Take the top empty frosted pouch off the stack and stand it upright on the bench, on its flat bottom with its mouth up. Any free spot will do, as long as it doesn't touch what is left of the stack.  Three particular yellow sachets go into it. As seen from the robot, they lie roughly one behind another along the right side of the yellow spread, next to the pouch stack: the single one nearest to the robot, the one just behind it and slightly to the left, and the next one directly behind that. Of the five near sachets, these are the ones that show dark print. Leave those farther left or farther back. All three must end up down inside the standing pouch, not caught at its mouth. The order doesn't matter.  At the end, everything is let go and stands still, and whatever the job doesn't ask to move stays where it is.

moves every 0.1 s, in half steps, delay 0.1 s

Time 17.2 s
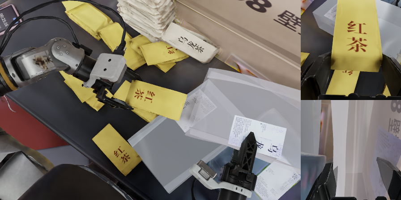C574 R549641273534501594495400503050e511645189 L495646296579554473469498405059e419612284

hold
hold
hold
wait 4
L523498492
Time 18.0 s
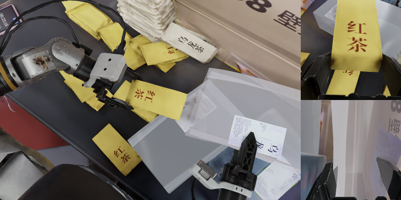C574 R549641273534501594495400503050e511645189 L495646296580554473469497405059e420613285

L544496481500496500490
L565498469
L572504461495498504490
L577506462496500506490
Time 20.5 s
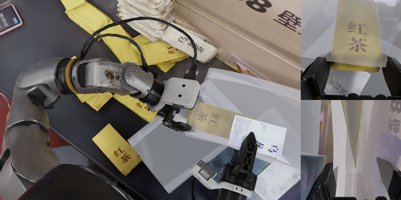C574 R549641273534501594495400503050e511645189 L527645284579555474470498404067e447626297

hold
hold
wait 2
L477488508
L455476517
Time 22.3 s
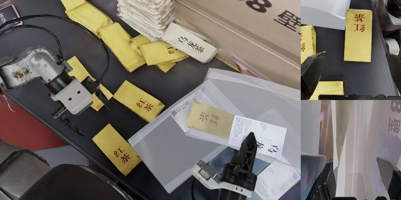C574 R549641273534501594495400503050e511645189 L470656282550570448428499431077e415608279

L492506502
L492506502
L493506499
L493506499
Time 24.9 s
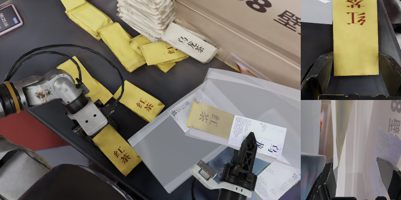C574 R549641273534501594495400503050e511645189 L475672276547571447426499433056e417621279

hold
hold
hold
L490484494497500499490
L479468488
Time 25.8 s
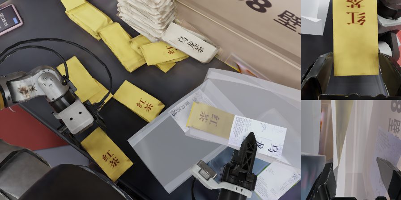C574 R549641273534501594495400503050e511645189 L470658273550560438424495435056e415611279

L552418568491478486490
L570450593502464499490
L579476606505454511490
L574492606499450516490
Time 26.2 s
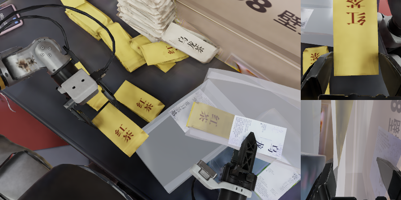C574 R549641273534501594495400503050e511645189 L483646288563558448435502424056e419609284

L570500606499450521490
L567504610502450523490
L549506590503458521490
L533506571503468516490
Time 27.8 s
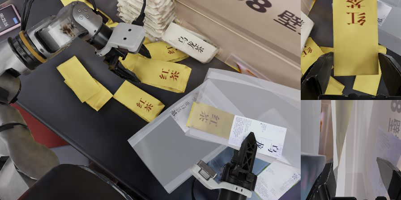C574 R549641273534501594495400503050e511645189 L499645310569567472464497407056e433616295

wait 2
L527500492
L554500483500502500490
L579502471
L586508466
L586510466
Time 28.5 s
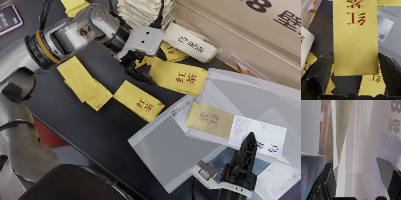C574 R549641273534501594495400503050e511645189 L512643306570565470463498407056e441618297

L583514470
L572514475
L563514479
L535510490
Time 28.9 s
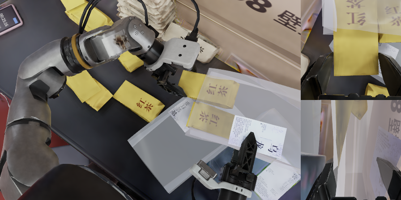C574 R549641273534501594495400503050e511645189 L526644300569566470463497407056e452620300

L514508498
L504504503
L503502501
hold
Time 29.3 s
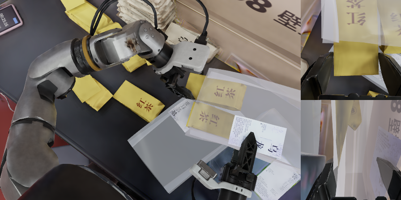C574 R549641273534501594495400503050e511645189 L527645300569567471464497407056e455620300

L503500496
hold
hold
hold
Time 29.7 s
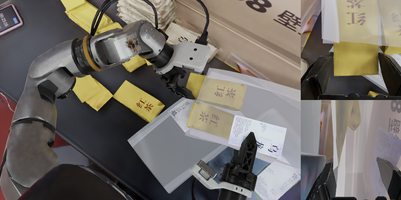C574 R549641273534501594495400503050e511645189 L528645300568567471464497407056e455620300

hold
hold
L500500500500500500514
L500500500500500500509
L500500500500500500507
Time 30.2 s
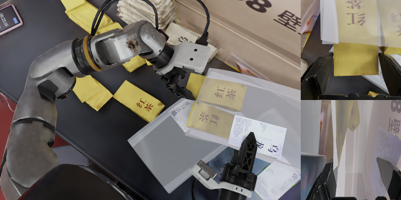C574 R549641273534501594495400503050e511645189 L528645300568567471463497407065e455620300

hold
hold
hold
L476488509
L450476517
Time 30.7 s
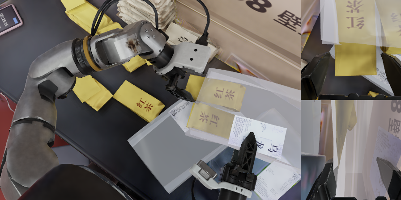C574 R549641273534501594495400503050e511645189 L527645301568568472464498407065e452619299

L409478527497500499505
L384488530496502497505
L371514527499510498507
L376530519501518497500
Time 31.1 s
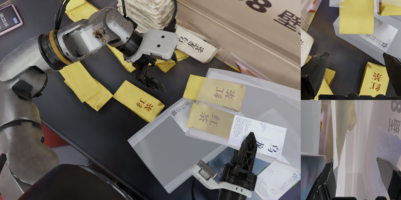C574 R549641273534501594495400503050e511645189 L506645307567569472465496406071e439617297

L381548514504522498505
L381554519508522498500
L404544517508518498500
L425532515506512499500
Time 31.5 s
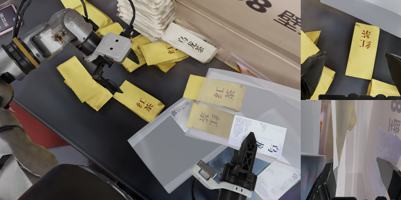C574 R549641273534501594495400503050e511645189 L486655309562570465454497411076e428617291

L459516511504506500500
L477506507
L488500503
L490502502
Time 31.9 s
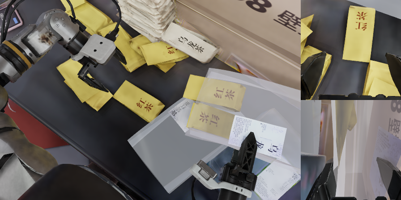C574 R549641273534501594495400503050e511645189 L482657310562570464451499413076e426617290

L490502502
L490502502
L494500501
hold
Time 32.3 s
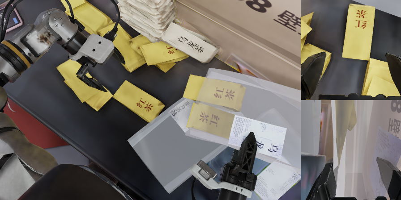C574 R549641273534501594495400503050e511645189 L481657310561571465451499413076e426617290

hold
hold
hold
L507526492500512500500
L513552485500524500500
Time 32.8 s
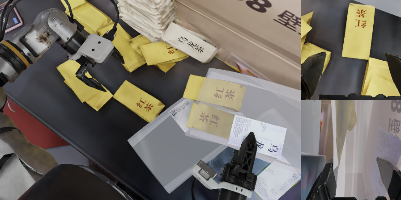C574 R549641273534501594495400503050e511645189 L481658310562570463450498413076e427619290

L519568480501526502495
L518570478502522504495
L520558477502512504495
L525548477504506503500e515510504
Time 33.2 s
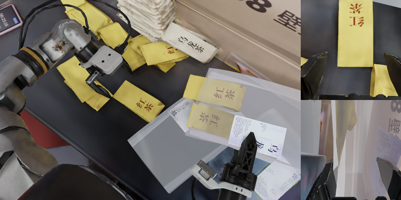C574 R549641273534501594495400503050e511645189 L485669306557569455439498420071e432625291

L517528485e506498504
L509514487
L506504493500504500460
L505500496500502500460
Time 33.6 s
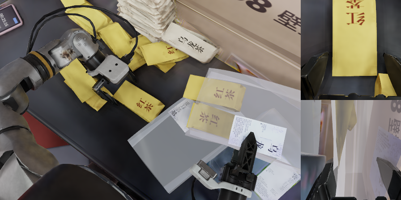C574 R549641273534501594495400503050e511645189 L486672304555571456439498421056e433626291

L505500496500502500460
L505500496500502500460
L504500498500502500460
hold
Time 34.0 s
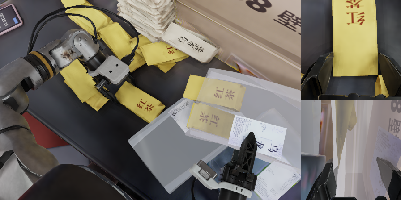C574 R549641273534501594495400503050e511645189 L487672304555571456439499421056e433626291

hold
hold
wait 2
L503480505
L507460510
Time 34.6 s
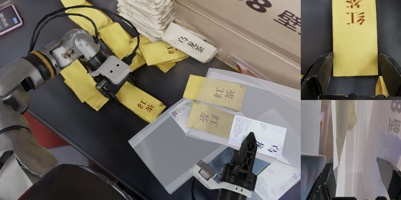C574 R549641273534501594495400503050e511645189 L487672304555571456438499421056e432624292

L501422506
L492394502
L497400499496496497490
L513418499496492495490
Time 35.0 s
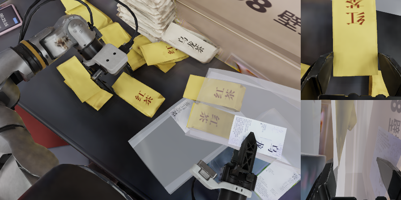C574 R549641273534501594495400503050e511645189 L486657306555572457439499421056e430618293

L536434510495474494490e495462504
L550438521494458492490e497464504
L550454521490456494490
L541470516489462496490
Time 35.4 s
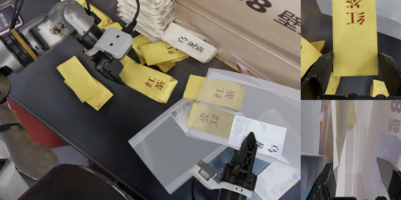C574 R549641273534501594495400503050e511645189 L494646309565568466455499411056e430612293

L523484511495478498490
L511492504497490499490
L504494503
L502494504
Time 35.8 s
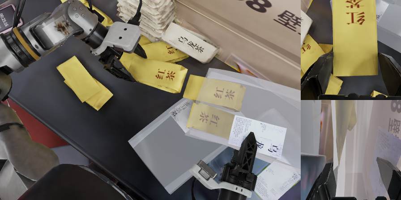C574 R549641273534501594495400503050e511645189 L496645310568567470464496407056e430611294

L502492504
L502492504
L502494504
L501498502
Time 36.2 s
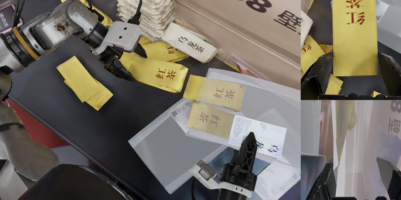C574 R549641273534501594495400503050e511645189 L497644310568567471464497407056e430611294

hold
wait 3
L521500492
L542500485
L566500476
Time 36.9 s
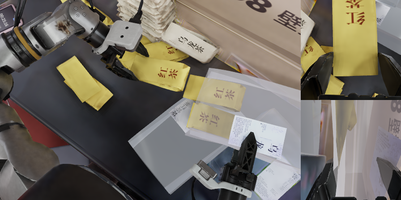C574 R549641273534501594495400503050e511645189 L500643309570566471464497407056e433612295

L573504472
L575504471
L570506476
L570504476
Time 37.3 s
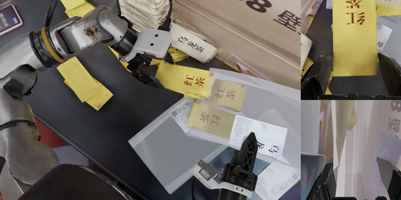C574 R549641273534501594495400502050e511645189 L515642304570565470463496407056e442614299

L568504479
L558504486
L550504490
L530504497
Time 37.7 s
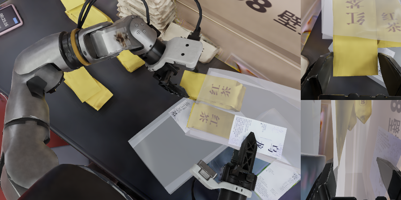C574 R549641273534501594495400503050e511645189 L526642300569566470463496407056e451616301

L512504501
L502504504
L502504504
L502504504
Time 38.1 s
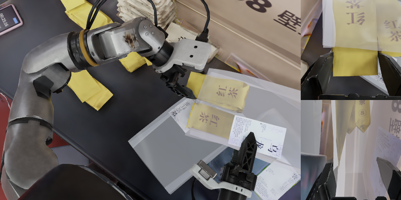C574 R549642273534502594495400503050e511645189 L527642299569566470464495407056e454616301

L502504504
hold
hold
hold
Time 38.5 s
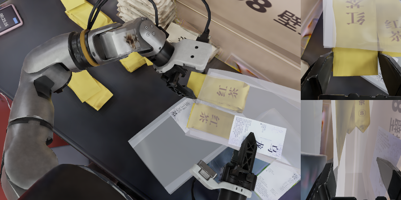C574 R549642273534502594496400503050e511645189 L528642300568567471463496407056e454616301

hold
hold
hold
L500500500500500500514
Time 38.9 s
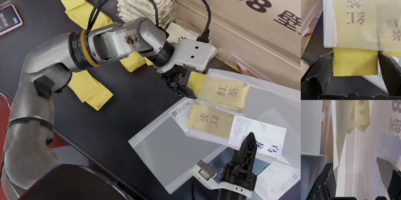C574 R549642273534502594496400503050e511645189 L528642300568567471464497407056e454616301

L500500500500502500510
L499498498499502498507
R500504500 L502496495
R500504500 L502494495
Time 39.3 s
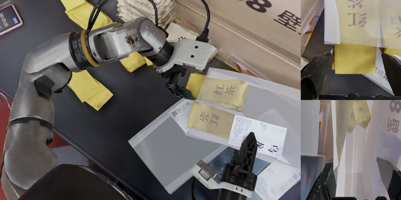C574 R549641273534500594495400502050e511645189 L527643300568568472464497407065e454616301

L500496496
L476486505
L450474517
L412476528499500498505
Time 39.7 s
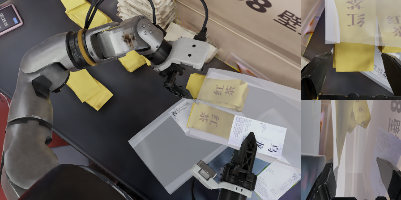C574 R549641273534501594495400503050e511645189 L523641302568568472465497407065e449615300

L389484532497502499505
R498488492502492510490 L379494544498488490506
R497476484504486522490 L382496549498476481500
R493454472508476540490 L384496555498462472500
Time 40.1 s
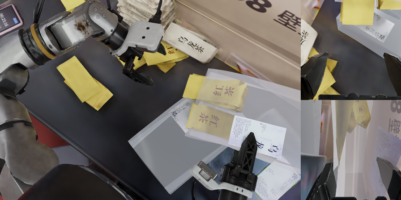C574 R548640272530503595500400503050e513643187 L500643311571567477474494404072e432610294

R490440465511472552490 L393488564502456466500
R484432466515466559490 L395482574503452465500
R481430469515466564490 L396478580507452463500
R473438480509466557490 L391478587507448463506e478492473
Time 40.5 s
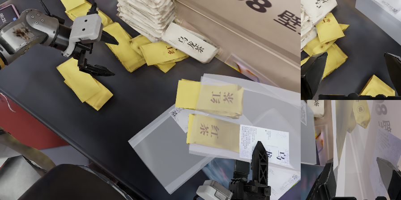C574 R545630267511504599532405501050e520639182 L478646320582557497501493400072e419605284

R466442489503464549490 L385480589508446465506e478528477
R447450510494458545490 L378486588508446470505
R432454525487452544490 L372494585506448475500
R418460537483448543490 L388504564501458484500
